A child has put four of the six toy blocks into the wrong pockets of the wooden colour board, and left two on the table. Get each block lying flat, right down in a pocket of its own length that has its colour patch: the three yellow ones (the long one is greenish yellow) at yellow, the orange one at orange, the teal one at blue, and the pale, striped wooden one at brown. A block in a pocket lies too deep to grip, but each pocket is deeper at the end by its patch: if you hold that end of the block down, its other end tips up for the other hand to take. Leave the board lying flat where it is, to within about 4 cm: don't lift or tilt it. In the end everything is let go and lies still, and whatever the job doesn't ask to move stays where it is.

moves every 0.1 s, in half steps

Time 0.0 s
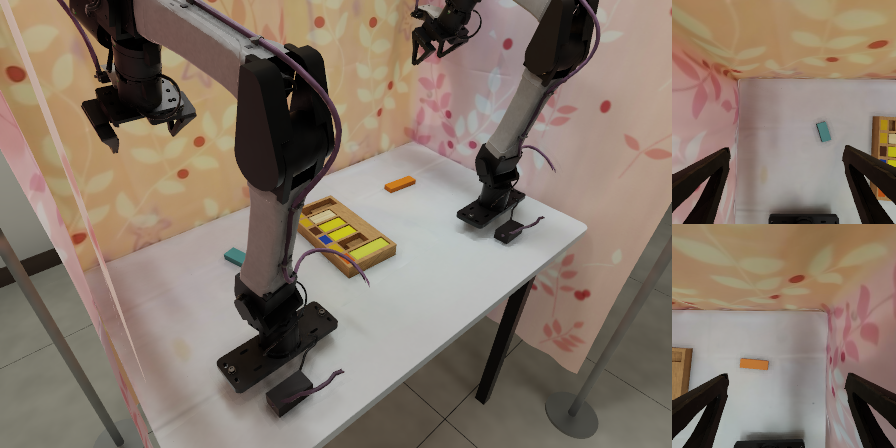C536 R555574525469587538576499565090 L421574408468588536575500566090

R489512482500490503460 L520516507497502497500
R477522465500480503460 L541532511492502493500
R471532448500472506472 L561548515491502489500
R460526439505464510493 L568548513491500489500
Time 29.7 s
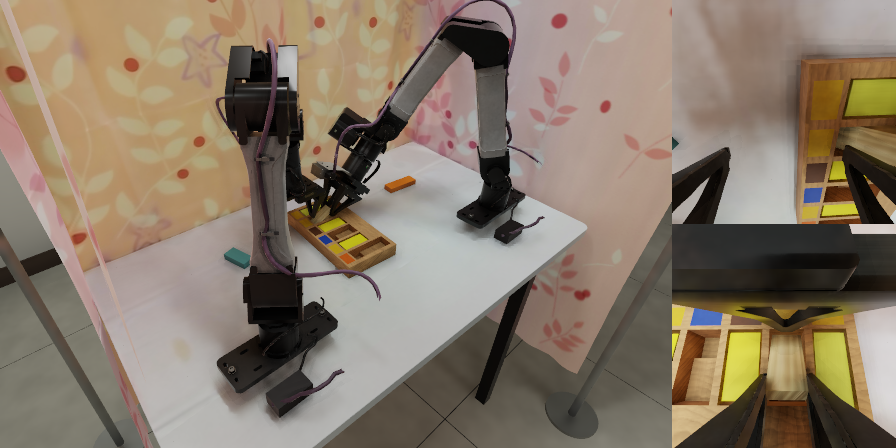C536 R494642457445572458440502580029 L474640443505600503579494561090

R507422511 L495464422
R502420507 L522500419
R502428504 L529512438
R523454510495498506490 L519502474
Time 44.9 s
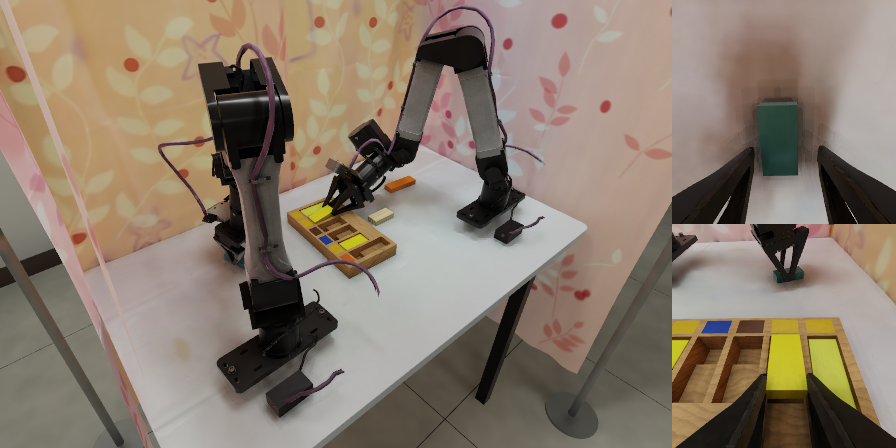C536 R494642458429543445440502580029 L449648423483598511555500583050

L506514484
L503510487
L501506493
hold
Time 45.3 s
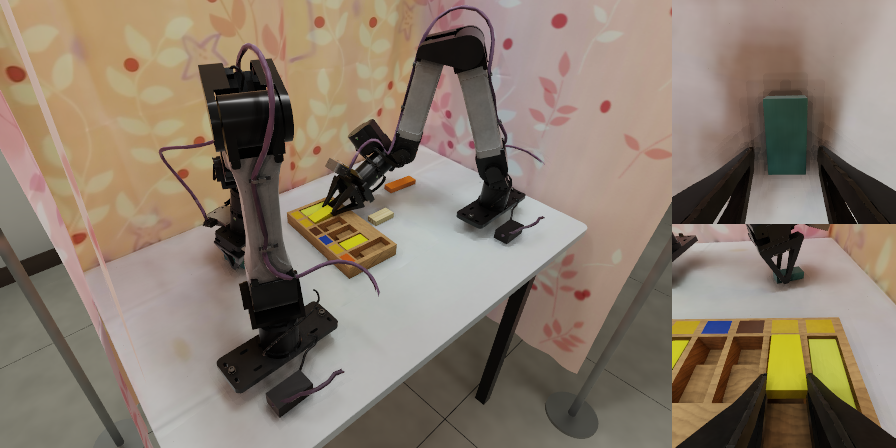C536 R494642458429543445440502580029 L450649422483598510555501584050

hold
hold
hold
R503500500501500498516 L501500498500500500469
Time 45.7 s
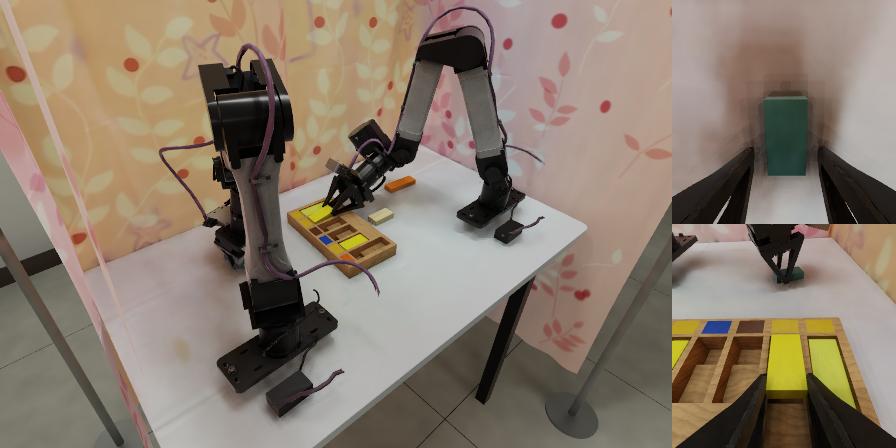C536 R494642458429543445440502580030 L450649422483598510554501584043

R503500500500500500516 L501500498500500500469
R503500500500500500512 L501500498500500500483
L500500497500500500491
R507476504 L501500498500500500491
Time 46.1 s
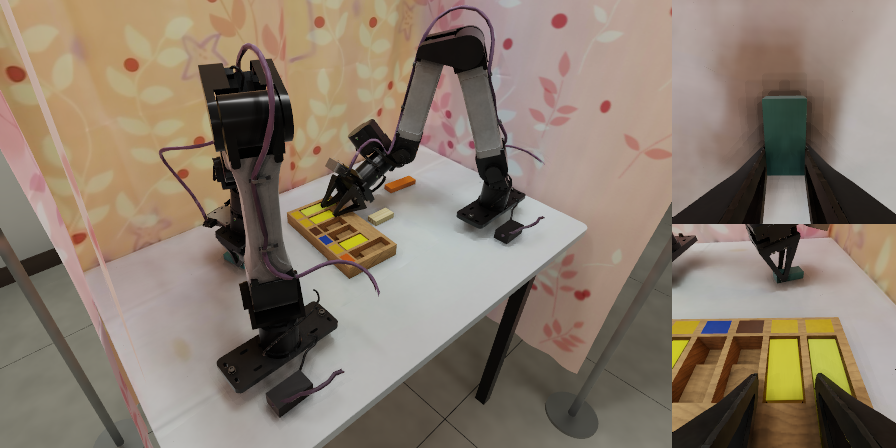C536 R495642458429543445440502580043 L449649422483598510554501584028

R515452507 L501498498500500500491
R536448526508500491507 L501478498
R556456540514498480507 L501456498
R565482540515498473500 L499444502
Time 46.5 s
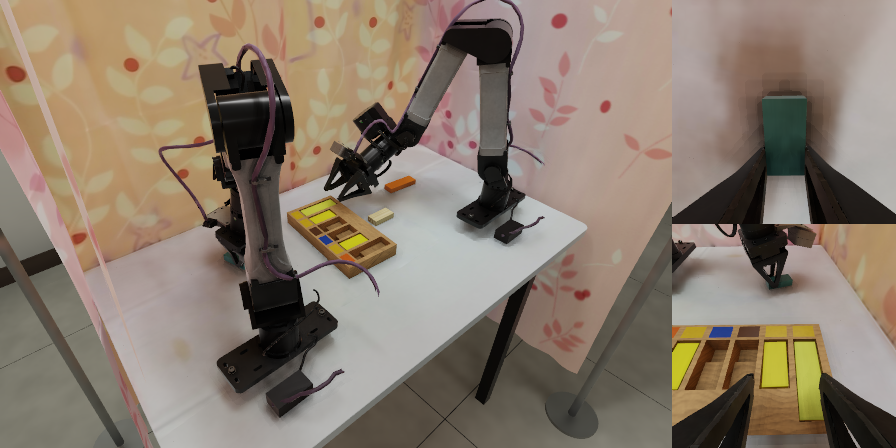C536 R498633464427546449442499582050 L450648420483598509554502584028

R575506541517496465500 L502420510504506501490
R584518540518494460500 L507406516504510501490
R580518539520494462500 L511408512502514501490
R581514543523494464500 L522434511497526500490
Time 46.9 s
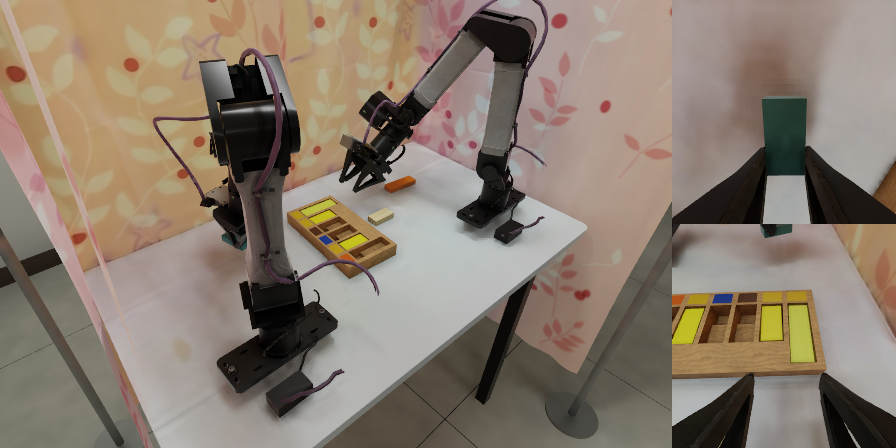C536 R507633472435560454442501582050 L450636423483598512556500583028

R587512543524494463500 L532460506494536500490
R583510542523494464500 L533478505493538499490
R586506545524494463500 L532480512496540499490
R587506546524492463500 L531480519498542499490
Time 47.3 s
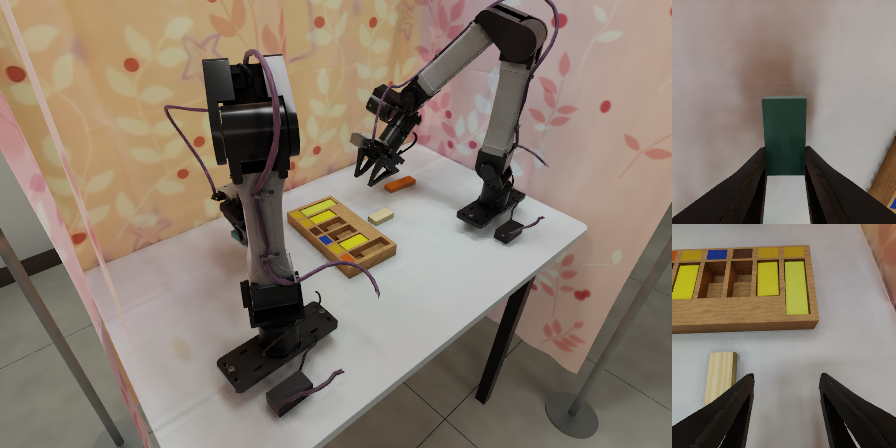C536 R517634481444573461443501582050 L455635422485598508569505573028

R584504543523494464500 L532480525501542498490
R586502545524492463500 L536480526501544498490
R587500546524492463500 L536482526503544497490
R584498543523492464500 L536482526503542497490
